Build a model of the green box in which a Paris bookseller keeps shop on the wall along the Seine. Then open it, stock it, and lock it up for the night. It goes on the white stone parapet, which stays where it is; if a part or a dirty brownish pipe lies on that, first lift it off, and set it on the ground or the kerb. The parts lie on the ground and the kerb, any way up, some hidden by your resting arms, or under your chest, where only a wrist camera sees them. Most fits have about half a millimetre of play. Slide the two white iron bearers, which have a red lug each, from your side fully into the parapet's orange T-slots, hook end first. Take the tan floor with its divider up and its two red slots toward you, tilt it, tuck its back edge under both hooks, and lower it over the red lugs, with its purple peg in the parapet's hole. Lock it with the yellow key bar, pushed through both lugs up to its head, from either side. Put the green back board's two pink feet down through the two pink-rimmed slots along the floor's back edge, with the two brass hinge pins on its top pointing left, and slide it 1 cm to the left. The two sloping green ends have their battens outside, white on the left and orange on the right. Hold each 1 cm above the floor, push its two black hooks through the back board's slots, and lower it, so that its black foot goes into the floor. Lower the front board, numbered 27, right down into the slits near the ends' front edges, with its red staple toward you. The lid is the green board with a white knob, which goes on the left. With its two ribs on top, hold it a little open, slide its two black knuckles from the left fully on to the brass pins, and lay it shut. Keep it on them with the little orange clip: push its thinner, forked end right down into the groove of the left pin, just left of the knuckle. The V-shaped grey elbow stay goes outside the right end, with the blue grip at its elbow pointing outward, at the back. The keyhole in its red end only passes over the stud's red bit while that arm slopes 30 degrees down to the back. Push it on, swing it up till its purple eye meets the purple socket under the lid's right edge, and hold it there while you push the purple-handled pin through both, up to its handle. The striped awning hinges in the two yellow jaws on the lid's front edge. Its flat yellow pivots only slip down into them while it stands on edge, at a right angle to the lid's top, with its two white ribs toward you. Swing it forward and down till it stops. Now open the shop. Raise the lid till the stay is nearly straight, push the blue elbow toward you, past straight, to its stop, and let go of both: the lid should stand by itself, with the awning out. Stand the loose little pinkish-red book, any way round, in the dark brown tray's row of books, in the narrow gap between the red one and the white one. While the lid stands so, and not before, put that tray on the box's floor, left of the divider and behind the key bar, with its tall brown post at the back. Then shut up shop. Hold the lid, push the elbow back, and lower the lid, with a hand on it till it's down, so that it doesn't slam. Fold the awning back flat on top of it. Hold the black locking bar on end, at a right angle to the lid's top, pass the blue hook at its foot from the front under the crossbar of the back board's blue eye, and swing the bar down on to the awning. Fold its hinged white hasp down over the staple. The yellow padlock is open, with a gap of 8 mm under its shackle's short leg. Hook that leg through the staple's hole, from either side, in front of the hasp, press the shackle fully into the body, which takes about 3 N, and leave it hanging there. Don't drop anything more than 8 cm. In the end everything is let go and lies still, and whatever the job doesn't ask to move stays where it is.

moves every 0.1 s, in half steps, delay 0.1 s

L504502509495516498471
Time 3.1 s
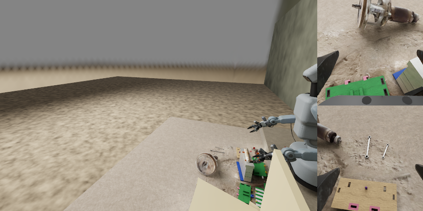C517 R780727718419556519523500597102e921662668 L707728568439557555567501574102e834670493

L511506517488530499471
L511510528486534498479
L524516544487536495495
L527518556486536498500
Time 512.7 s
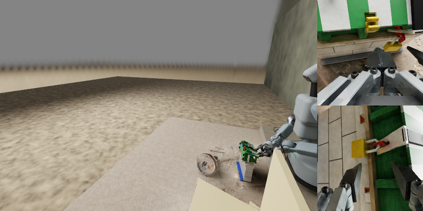C517 R757753631412540476455413518048e893673682 L755749612452572550550476583000e834673496

R515518508
R516512510
R518508514
R520504517
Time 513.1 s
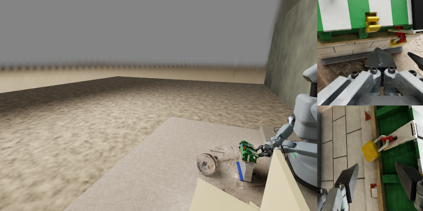C517 R760755632412540476455412518053e894672683 L755749611452572550550476583000e834673496

R519500520
R512496516
R509494514
R511494513
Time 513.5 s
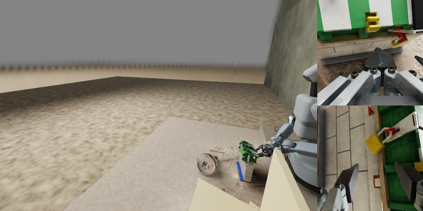C517 R763755635412541476455413518053e896671684 L755749611452572550550476583000e834673496

R511496513
R510494511
R508494512
R508496512
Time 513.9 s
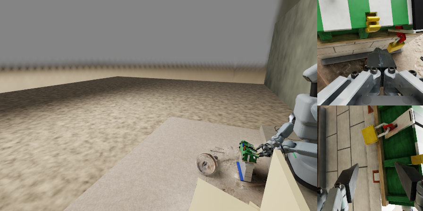C517 R765754638412541476455413518053e897669686 L755749611452572550550476583000e834673496

R505496506
R502498504
hold
hold
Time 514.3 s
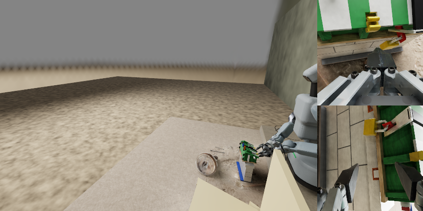C517 R766754638412540476455413518053e898668686 L755749611452572550550476583000e834673496

hold
hold
hold
hold
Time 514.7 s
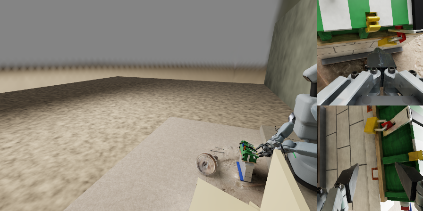C517 R766754638412540476455413518053e898668686 L755749611452572550550476583000e834673496

hold
hold
hold
hold
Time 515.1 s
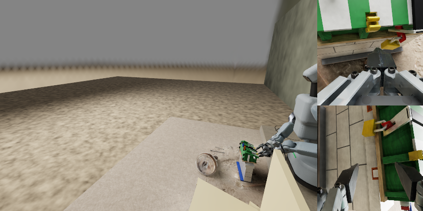C517 R766754638412540476455413518053e898668686 L755749611452572550550476583000e834673496

hold
hold
hold
hold
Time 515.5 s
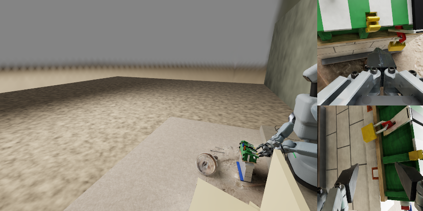C517 R766754638412540476455413518053e898668686 L755749611452572550550476583000e834673496

hold
hold
hold
hold
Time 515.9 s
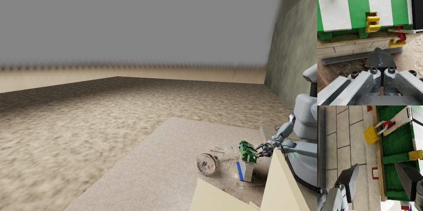C517 R766754638412540476455413518053e898668686 L755749611452572550550476583000e834673496

hold
hold
hold
hold
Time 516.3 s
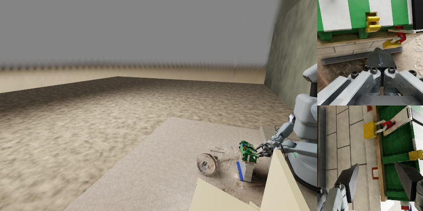C517 R766754638412540476455413518053e898668686 L755749611452572550550476583000e834673496

hold
hold
hold
hold
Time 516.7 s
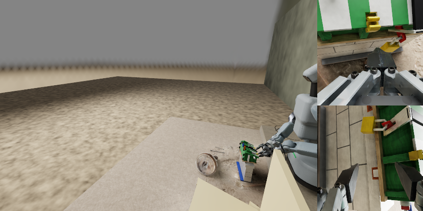C517 R766754638412540476455413518053e898668686 L755749611452572550550476583000e834673496

hold
hold
hold
hold
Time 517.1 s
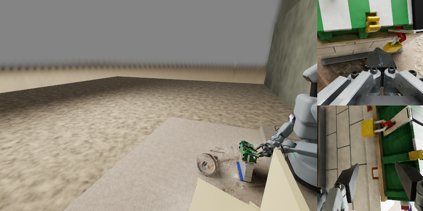C517 R766754638412540476455413518053e898668686 L755749611452572550550476583000e834673496

hold
hold
hold
hold
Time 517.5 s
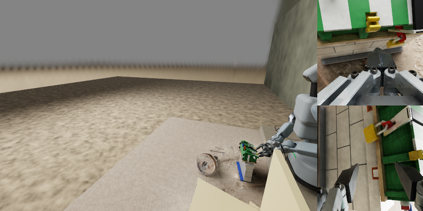C517 R766754638412540476455413518053e898668686 L755749611452572550550476583000e834672496

hold
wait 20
R509486500487500495516 L524494486504506507540
R519472502474500493516 L550488469508514516540
R512474503482500495511 L553496472507514510540
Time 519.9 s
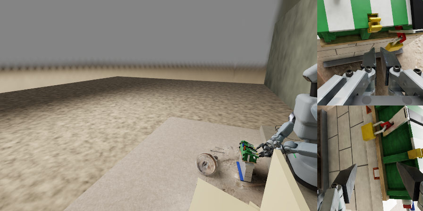C517 R767753639413541473453415525062e899666688 L757747609449568553553477581018e834669492

R514468515479500494500 L538484468507516510540
R522454527471500492500 L525464459510520520530
R524446553471502492500 L514460442511520522517
R521444557469502491500 L502456441511520522505
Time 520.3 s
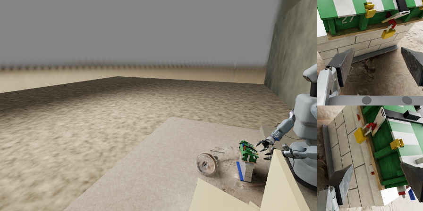C517 R772745644415540466449424540068e902659694 L764743601449558563566479572067e832657479

R517454563471500492500 L481458443508520521500
R513462563475500494500 L473466444509518518500
R508478549482500495500 L474476457506512513500
R502488550481500494500 L470488457504512513500
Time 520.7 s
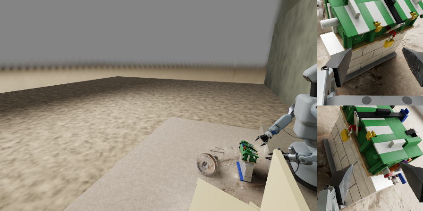C517 R775737655417537459445437556068e904649701 L760734591451546574578484561070e824644469

R500490551479502493500 L463486460507514514500
R497492557484502494500 L458494456504512513500
R494502538488500497500 L466500467503508510500
R492508529490500498500 L471508476502506508500
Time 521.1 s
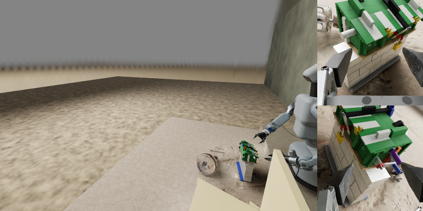C517 R776735664418534454443449564068e903646704 L754731583454538580584489553070e818639466

R493510521491500495500e483504506 L473506482503504505500
R494508516492500497500e486502507 L477506485502504504500
R496506511 L481504489
R498508510496500497500 L484504490502502504500
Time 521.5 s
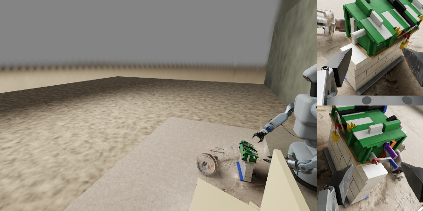C517 R775736669418532453443454568068e900647705 L750732580456535583586492550070e816640466

R496504506494500496500 L488502493e509510505
R496504506495500498500 L487504491501502502500e512512505
R496504506496500500500 L487502491502502504500
R497504504 L489502492
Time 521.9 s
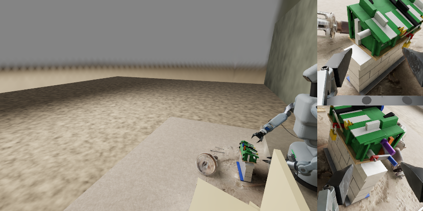C517 R774737671418532452442457570068e899648705 L747732578456533584587493548070e816641467

L495502498
hold
hold
hold
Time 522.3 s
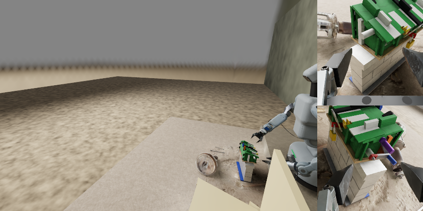C517 R774737672418531452443457570068e899648705 L746733577456532584587494548070e816642467

hold
hold
hold
hold
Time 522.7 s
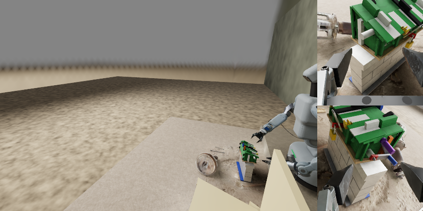C517 R774737671418531452442458570068e899649705 L746733577456532584587494548070e816642467

hold
hold
hold
hold
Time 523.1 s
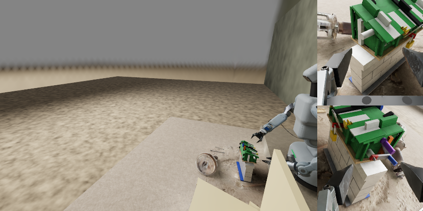C517 R774737671418531452442458570068e899649705 L746733577456532584587494548070e816642467

hold
hold
hold
hold
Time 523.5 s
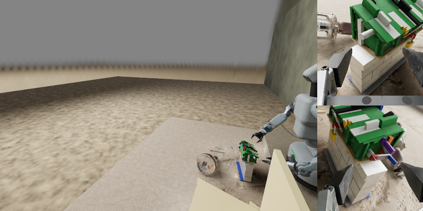C517 R774737671418531452442458570068e899649705 L746733577456532584587494548070e816642467

hold
hold
hold
hold
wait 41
done
